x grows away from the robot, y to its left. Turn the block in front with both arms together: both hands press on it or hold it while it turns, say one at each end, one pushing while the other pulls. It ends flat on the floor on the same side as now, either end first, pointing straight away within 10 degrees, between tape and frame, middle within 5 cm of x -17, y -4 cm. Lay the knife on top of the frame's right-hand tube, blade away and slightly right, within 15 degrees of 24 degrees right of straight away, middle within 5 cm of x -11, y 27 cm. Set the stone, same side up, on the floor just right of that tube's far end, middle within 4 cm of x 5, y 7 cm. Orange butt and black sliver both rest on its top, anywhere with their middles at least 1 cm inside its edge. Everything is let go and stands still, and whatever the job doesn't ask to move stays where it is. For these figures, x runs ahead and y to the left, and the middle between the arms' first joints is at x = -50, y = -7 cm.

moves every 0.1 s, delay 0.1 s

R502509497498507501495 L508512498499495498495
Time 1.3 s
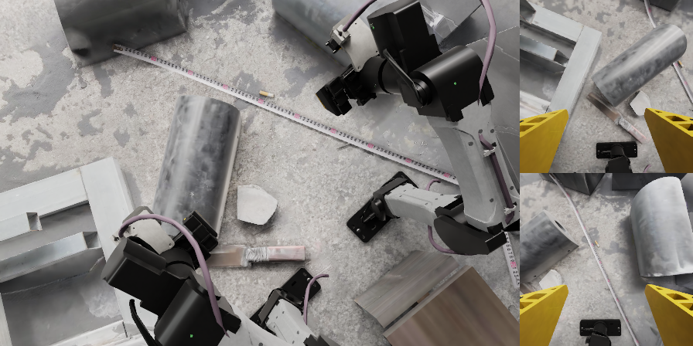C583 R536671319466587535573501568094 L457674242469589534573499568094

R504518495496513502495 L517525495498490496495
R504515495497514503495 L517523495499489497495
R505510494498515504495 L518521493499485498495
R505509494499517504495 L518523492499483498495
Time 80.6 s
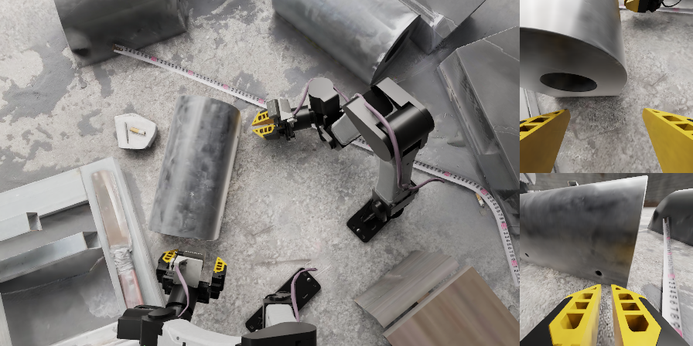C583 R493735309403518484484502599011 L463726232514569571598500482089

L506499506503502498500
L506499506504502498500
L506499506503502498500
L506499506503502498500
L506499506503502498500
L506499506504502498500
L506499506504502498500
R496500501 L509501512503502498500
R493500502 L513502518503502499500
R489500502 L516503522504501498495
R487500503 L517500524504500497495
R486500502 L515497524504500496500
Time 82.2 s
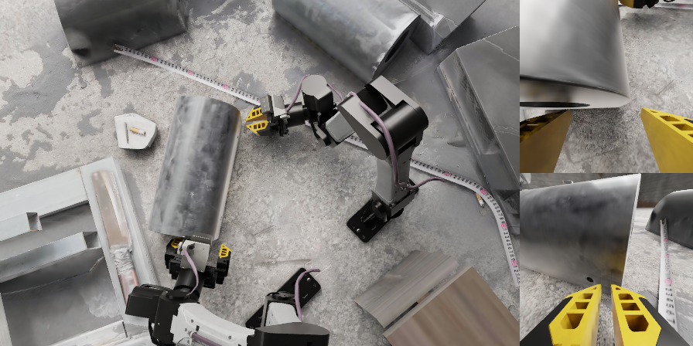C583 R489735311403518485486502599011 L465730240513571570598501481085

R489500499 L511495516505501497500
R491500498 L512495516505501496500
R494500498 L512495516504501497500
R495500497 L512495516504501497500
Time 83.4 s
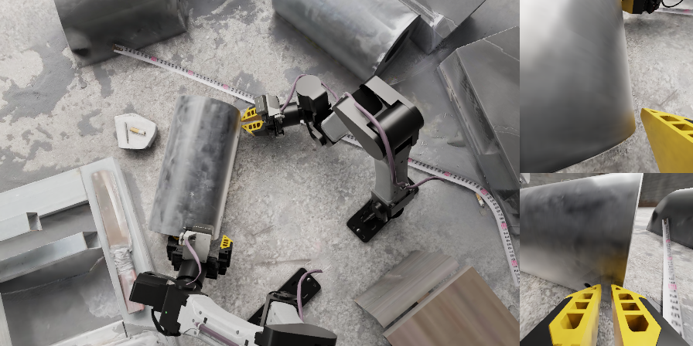C583 R486735311403518485485502599011 L466730244512570570599500483085

L509495507504503498500
L509495507504503498500
L509495507504503498500
L509495507504503498500
L509495508504503498500
L509495507504503498500
L509495507504503499500
L508495507504503499500
L508495507504503499500
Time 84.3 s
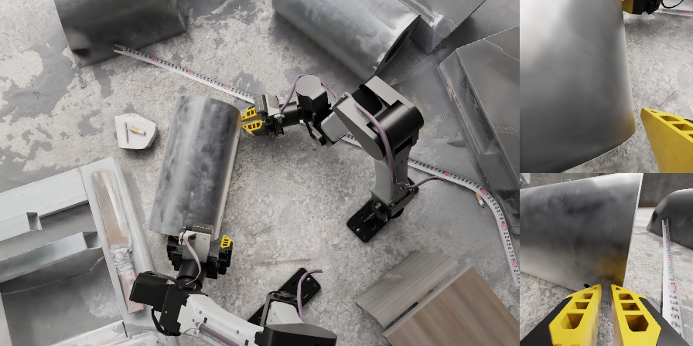C583 R486734311403518485485502599011 L466730244512570570599499484085

L509495507504503499500
L509495507504503499500
L509495507504503499500
L508496506504503499500
L508496506504503499500
L508496506504504499500
L508496506504504499500
L508495507504503500500
L507494510504504500493
L508493513504504499493
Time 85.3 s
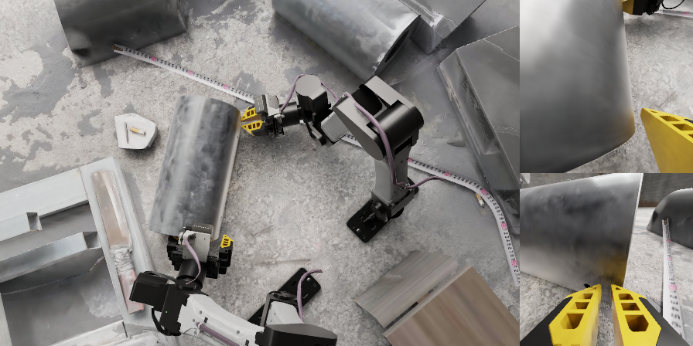C583 R486735311403518485485502599011 L466730244512570570599498484081

L507493512504504500486
L507493512505504500486
L509492511505505500486
L511492511506505499486
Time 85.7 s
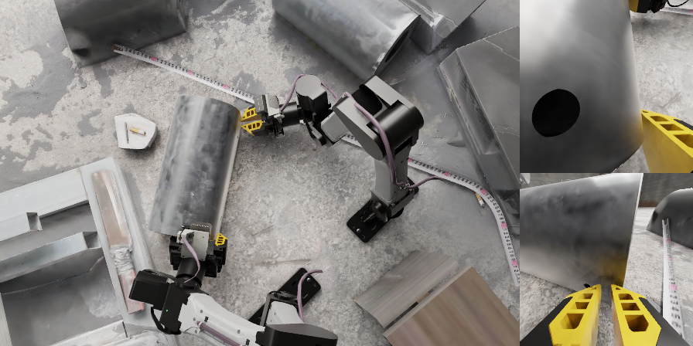C583 R486735311403518485485502599011 L465730245510571569599499486063

L511491511506506499486
L511491512507507500486
L509490512508507502486
L508490513508507503486
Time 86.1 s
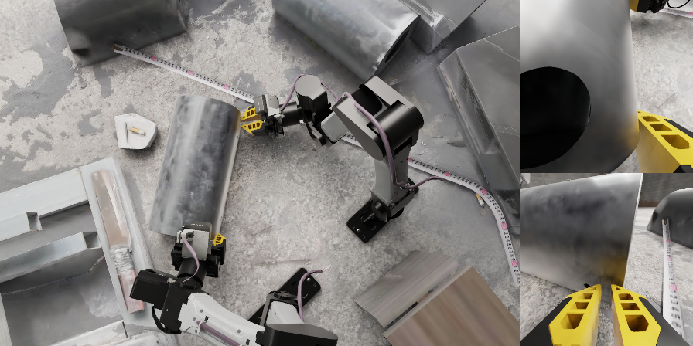C583 R486735311403518485485502599011 L466731244512572568599495488052

L508490513508507503493
L508490513508507503493
R497494502502500502500 L515484517512508500493
R493487505505500503500 L521478521516509497490
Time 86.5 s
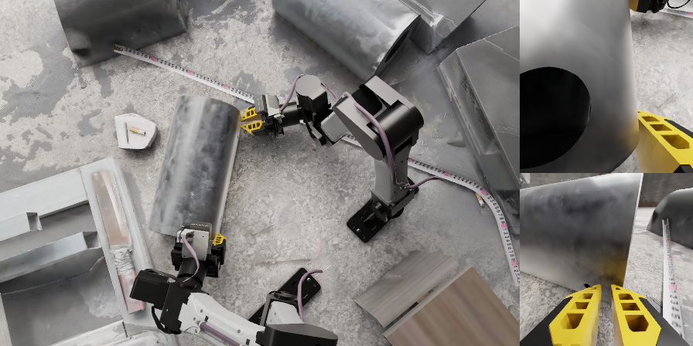C583 R486735311403518485485502599011 L466731244512572568599495488052

R491481506506500504500 L526472524519509496490
R489476508508500506500 L530467528523510494490
R487471509510500507500 L534463530525510493490
R485467510511500508500 L537459532527510491490
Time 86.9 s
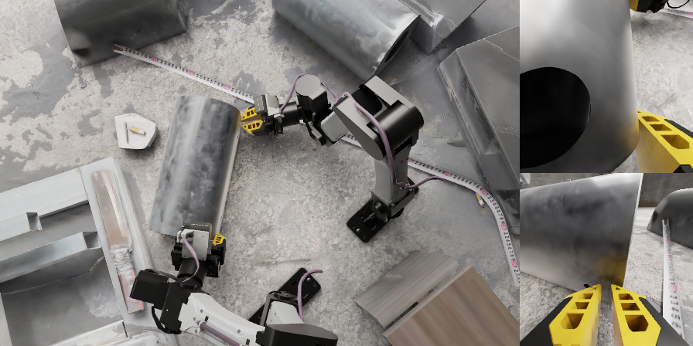C583 R486735311403518485485502599010 L466731244512572568599495488052

R484464510513496509500 L543458533528509490490
R483460510514493510500 L548457535528507488490
R483460510514493510500 L549457535528507488490
R483461508515493511500 L546457534528509489490
